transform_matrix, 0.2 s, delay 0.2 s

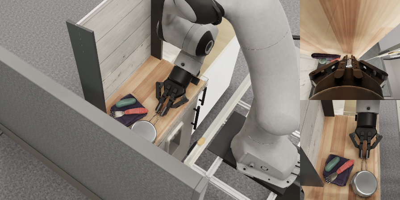R 323 51 25, 0 82 -57, -100 0 -1, 13. Camera -63 650 1109, 34 -46 -82, -81 -59 0
matrix: 0.005 -1.000 0.002 0.323 -0.567 -0.002 0.824 0.051 -0.823 -0.005 -0.567 0.025; gripper: 0.013

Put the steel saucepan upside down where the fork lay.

matrix: 0.003 -1.000 -0.001 0.322 -0.563 -0.002 0.826 0.050 -0.826 -0.002 -0.563 0.023; gripper: 0.024
